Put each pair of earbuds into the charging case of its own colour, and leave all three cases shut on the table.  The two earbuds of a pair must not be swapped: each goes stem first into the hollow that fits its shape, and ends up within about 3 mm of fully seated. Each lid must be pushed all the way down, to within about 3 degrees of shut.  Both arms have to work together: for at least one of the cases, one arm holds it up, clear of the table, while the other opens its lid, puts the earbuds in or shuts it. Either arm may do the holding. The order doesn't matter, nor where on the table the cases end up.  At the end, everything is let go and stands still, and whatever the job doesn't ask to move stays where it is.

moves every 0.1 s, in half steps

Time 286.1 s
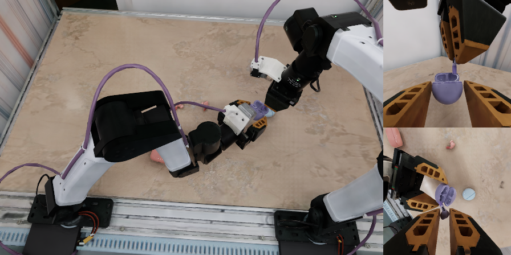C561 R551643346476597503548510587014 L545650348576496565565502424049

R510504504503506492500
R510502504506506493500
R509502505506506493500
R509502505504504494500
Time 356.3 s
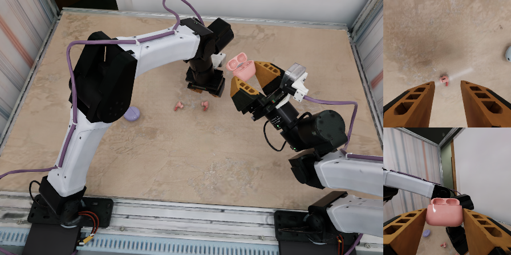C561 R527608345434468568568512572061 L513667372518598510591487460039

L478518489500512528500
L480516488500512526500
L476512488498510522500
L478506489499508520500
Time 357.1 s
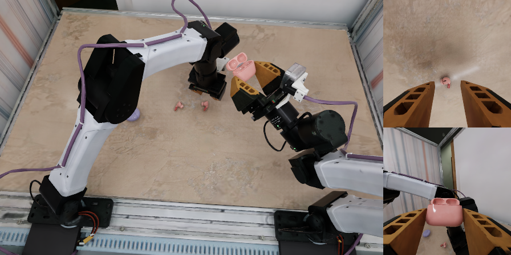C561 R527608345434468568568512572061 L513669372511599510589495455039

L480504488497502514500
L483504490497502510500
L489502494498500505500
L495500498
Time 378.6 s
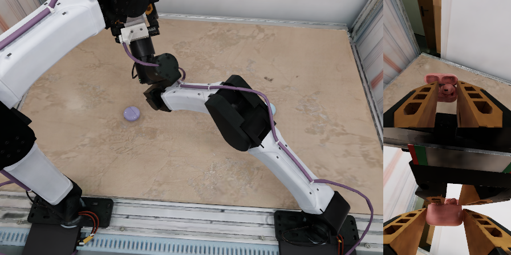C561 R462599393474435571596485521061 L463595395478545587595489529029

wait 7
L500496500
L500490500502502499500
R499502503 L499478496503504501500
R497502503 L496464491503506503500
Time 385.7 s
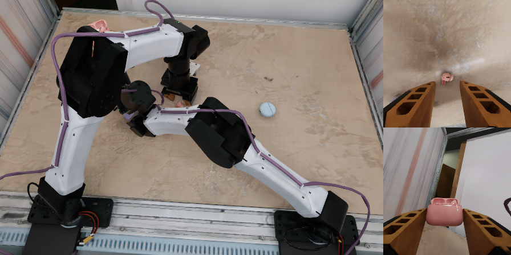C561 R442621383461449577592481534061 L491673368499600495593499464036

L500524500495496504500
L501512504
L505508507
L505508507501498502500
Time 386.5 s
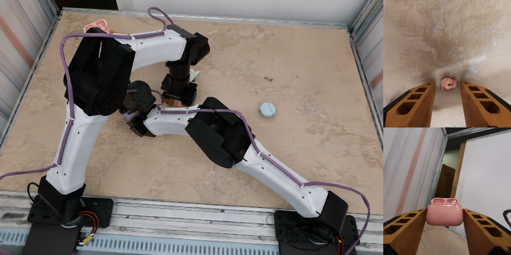C561 R442621383461449577592481534061 L490678366496600491593501464036

L507500512
L507500512
L507500512
L507500512
L507500512
L507498512
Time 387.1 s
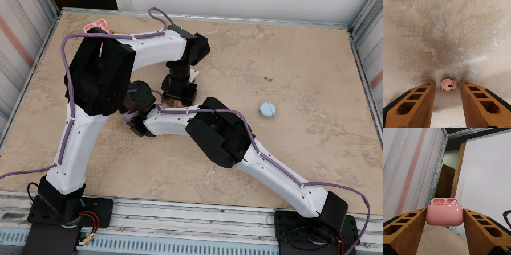C561 R442621383461449577592481534061 L490678367496600491593501464036

L506496510
L506496509
L505498507
L504498505
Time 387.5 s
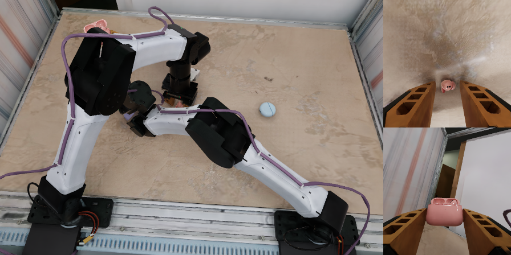C561 R442621383461449577592481534061 L491678367496600492594500465036

L503500503
hold
hold
hold
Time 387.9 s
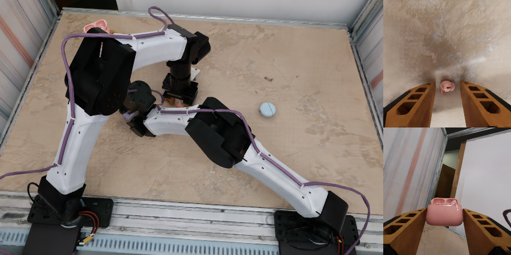C561 R442621383461449577592481534061 L491678368497600493594500465036

hold
L500500500498500501495
L500500500498500501495
L499500498498500501491
L496502495498500501491
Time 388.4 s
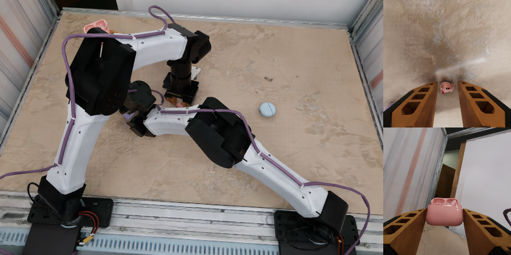C561 R442621383461449577592481534061 L492678368497600493594500465027

L496502495496500501491
L495502493496500501491
L496502495496500501491
L496502495496500501491
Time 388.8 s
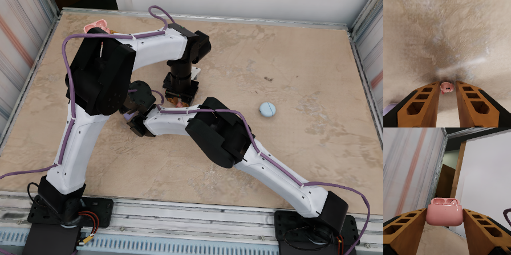C561 R442621383461449577592481534061 L492678368497600493594500465022

L496502495498500501495
L496502495498500501495
L496502495499500503495
L496502495499500503506
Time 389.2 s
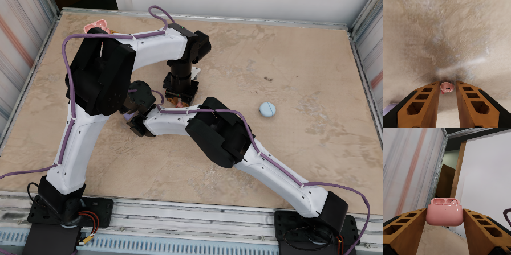C561 R442621383461449577592481534061 L492678368497600493594500465022

L496502495
L496502495
L496502495
L496502495
L496502495
L496502495
L497502497
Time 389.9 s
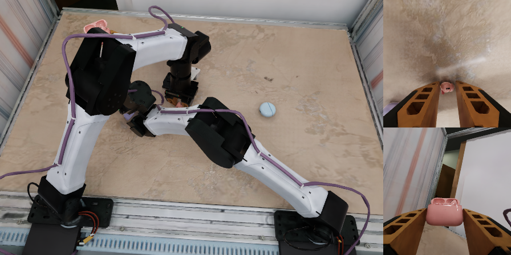C561 R442621383461449577592481534061 L492678368497600492594500465022

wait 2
L496496495498500501500
L493490492497500503500
L492474497
L492456501501500504500
R502500499 L497430519513500501500
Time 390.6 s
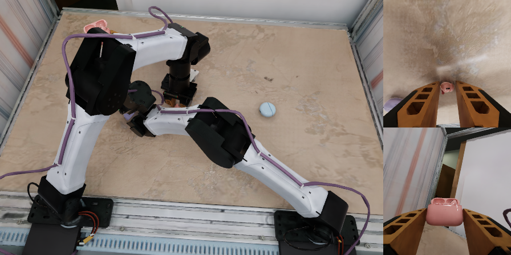C561 R442621383461449577592481534061 L490677366494599489594502465022

R503500501 L506406541526498496500
R503500501498502501500 L509398548531498492500
R503494501 L509378555539498489500
R503494503 L506360558546496486500
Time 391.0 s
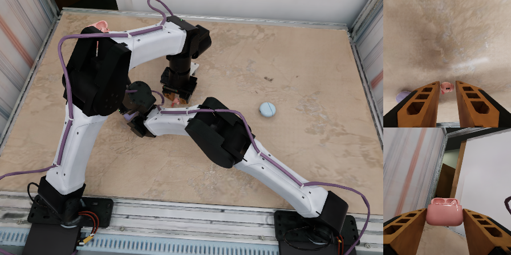C561 R442621383461450577592481534061 L490670369493600496594505465022

R504494505499502503500 L506350562550494484500
R503492503 L503346561552494484500
R501492504500502504500 L501348562552492484500
R501490504 L498350559552492484500
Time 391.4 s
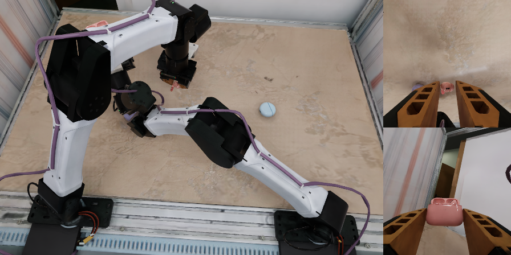C561 R442622383462450578592481533061 L489656374497599512594507468022

R501490504 L499376552544494487500
R501488504 L499374550545492484500
R502488506502502506500 L497366551547492483500
R502486506500502506500 L494350554553490481500
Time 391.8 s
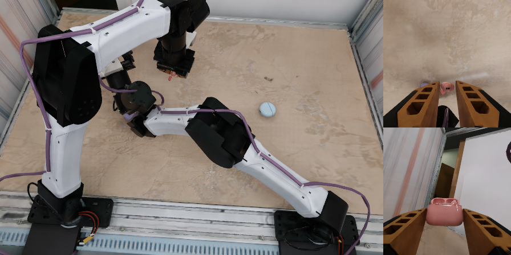C561 R443621383463450578593482533061 L488647376497598522595509470022

R502486506500502506500 L497364551548492481500
R501494504 L499386546540492482500
R502494506 L494382545542492481500
R503492507501502504500 L490368549548488481500
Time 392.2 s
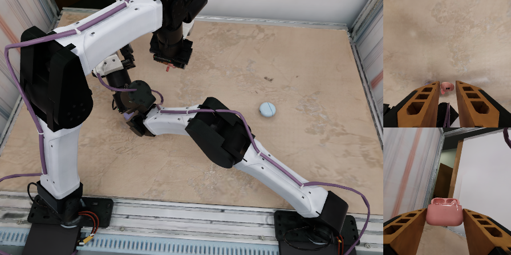C561 R443620383464450579593483531061 L487639377498595530596510473022

R504492509 L485342553556486478500
R503490507 L490352551551488477500
R503496507 L495376547546492480500
R506494510501502504500 L491376547546490480500
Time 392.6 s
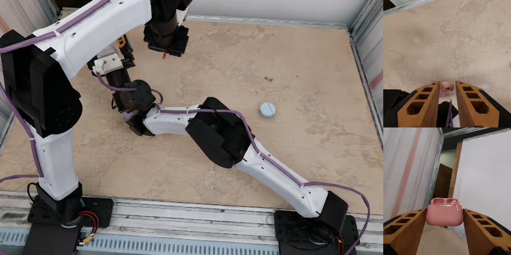C561 R443620383465449579594484531061 L485629379500592540597510476022

R509492512502504506500 L484364545551488477500
R512488514503504507500 L475340546557486475500
R510492513502504506500 L480350542553488477500
R510496513 L487376538546490480500
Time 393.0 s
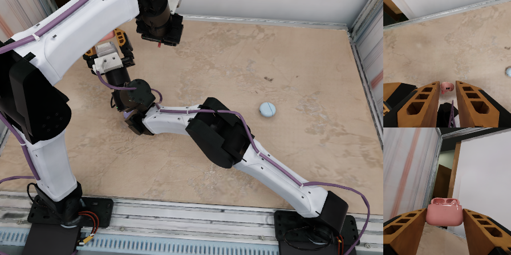C561 R444618384467448578594485530061 L482620381502587550598509481022

R512492514503504503500 L485376538546488480500
R517488517504504505500 L477360539552486475500
R517488517504504505500 L480362536551488476500
R517484517505504507500 L473344535556486473500
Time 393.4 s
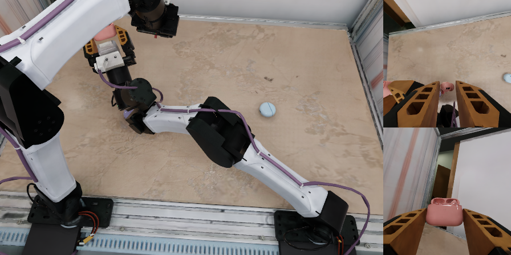C561 R445618385468447579595486529061 L480613383503582557598508484022

R522478517507504508500 L467344535557484475500
R527470519510504509500 L460340540561482474500
R522478517507504508500 L467360537553484477500
R522476517509504507500 L466356533555484476500
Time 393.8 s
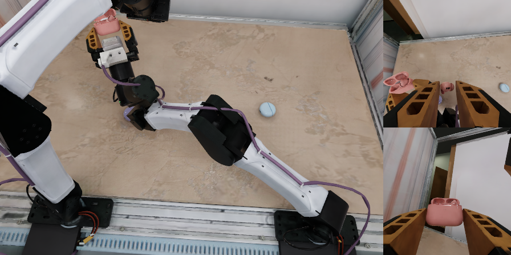C561 R448615387471444578596489527061 L476603385503574568599505490022

R529466519512504508500 L458356536557484475500
R537460522514506509500 L445346541562482473500
R532468520513504506500 L451360535555484476500
R529464519513504506500 L458362530554486478500
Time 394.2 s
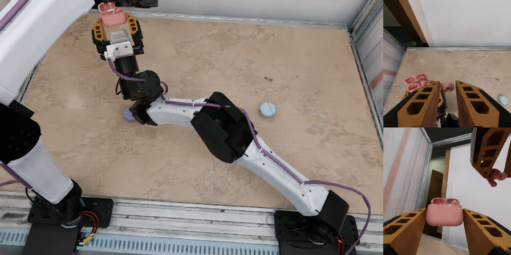C561 R453611390477440577597493524061 L470595388502564576600500497022

R536456520516506507500 L455378533553486483500
R544444523520506507500 L438386540552484486500
R540448519519506505500 L441392535549484489500
R535458518516506502500 L450402531546488490500
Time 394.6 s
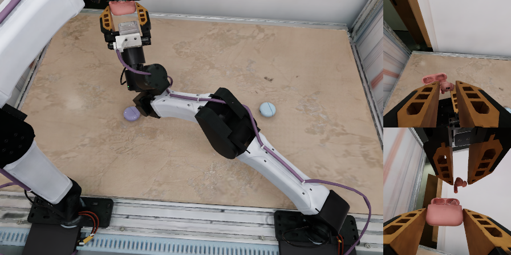C561 R459605393483435574598497520061 L464593392498558581600498503022

R527464515513504501500 L461416526540490493500
R514468507513502499500 L467432524534492493500
R507468501513500499500 L472436522529492493500
R502474499510500498500 L481432518529494493500
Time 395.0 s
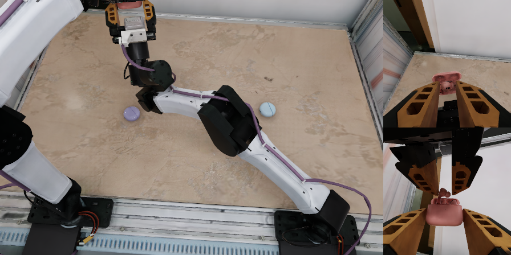C561 R462602394486433572598499518061 L461595394496557582600499506022

R498484501507498495500 L484436515527494493500
R498486501507498495500 L484442515526494494500
R496488501507498495500 L484448515523494493500
R496488501507498495500 L486448514523494493500
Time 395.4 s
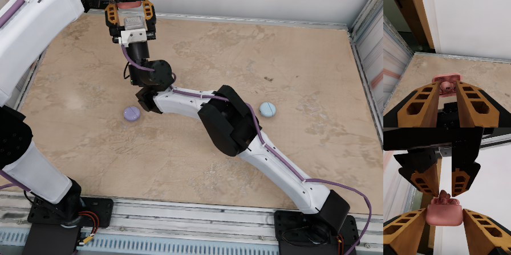C561 R462602394485432572598498518061 L460595395495557582600499507022

R499488503507500495500 L486454514521494494500
R499492503 L486454514521494494500
R499494503 L486454514519494494500
R498496501 L486458512519494494500
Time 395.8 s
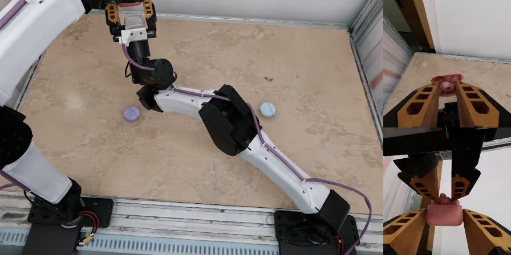C561 R462601395484431570598496518061 L460596395495556582600499507022

R497496499 L486458512517494495500
R497496499 L487458512517496493500
R499496498 L487458512517496493500
R499496498 L489458511517496493500
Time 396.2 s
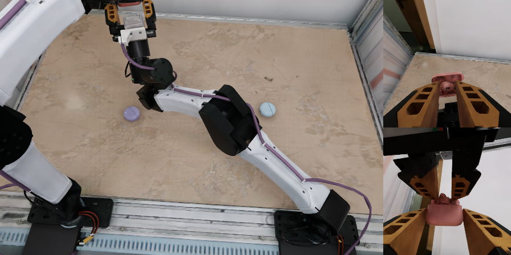C561 R462601395484431570598495518061 L460596396494556583600499508022

R499496498 L489458511517496493500
R501496497 L489458511517496493500
R501496497 L491460510517496493500
L494460507515498494500
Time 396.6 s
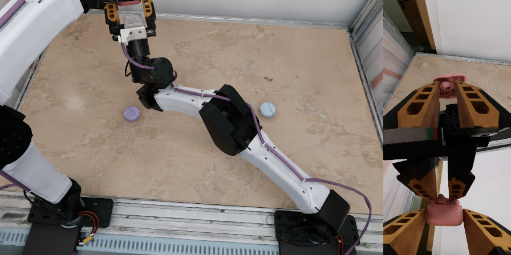C561 R462601395484430570598495518061 L459595397494555583600498509022

L500462504515498494500
L499466503513500495500
L498470501512500497500
L497478497508500499500
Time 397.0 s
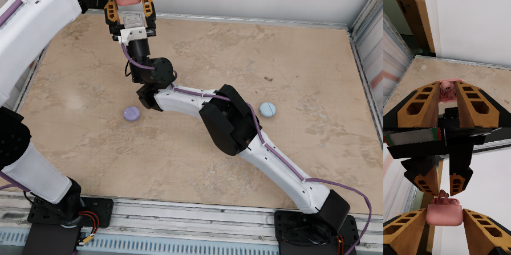C561 R462600395484430569598495518061 L459592397495551586599495509022

L497488497
hold
L500508500
R498504501 L500508500
R498504501 L500508500
R499504503 L500506500
L500506500
L500506500
L500506500
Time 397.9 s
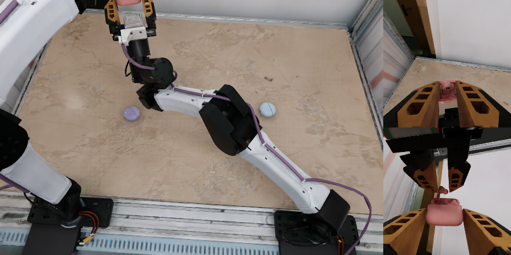C561 R462600395484430569598496518061 L459590397495549587599495509022

L502506499
L500504500
L500504500
L496506501497498499500
L493508503497496497500
L493510503497494497500
L493512503497494497500
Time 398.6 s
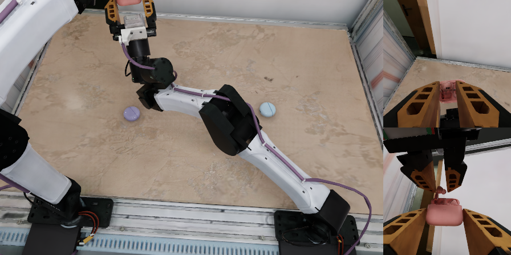C561 R463600395484430570598496518061 L458590397494549587599495510022

L494512502497496497500
L496512501496496495500
L496516501496496495500
L500516500496496495500
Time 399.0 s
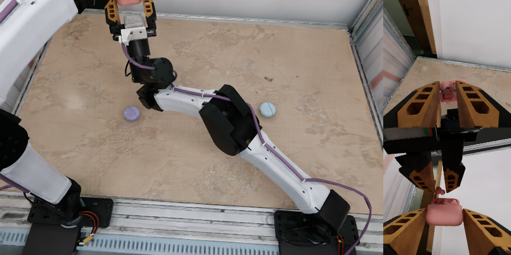C561 R462600395484430570598496518061 L457591397493550587599495510022

L502520499494496496500
L502516499496496495500
L502518499496496495500
L504520499494498496500
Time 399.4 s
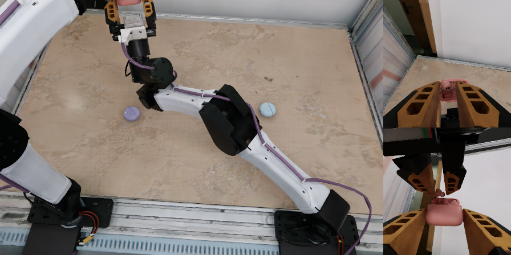C561 R462601395484430570598496518061 L457592397493551586599496511022

L504514499496498495500
L504512499496498495500
L504512499496498495500
L504512499496498495500
L504512499496498495500
L504512499
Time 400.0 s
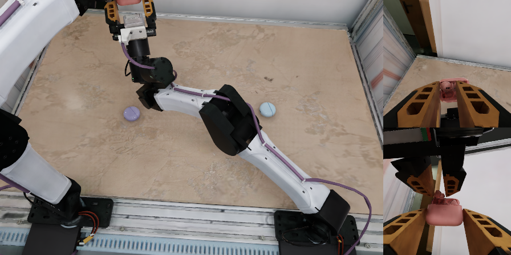C561 R462600395484430570598496518061 L457593397493551586599495511022

L504512499
L504510499
L504510499
L504508499
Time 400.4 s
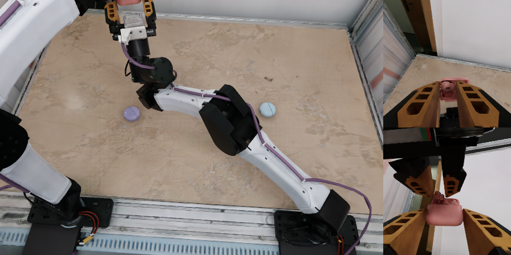C561 R462600395484430570598496518061 L457593397493552585599493513022

L503506501
L503506501
L503504501
L503504503
L503504503
L503504503
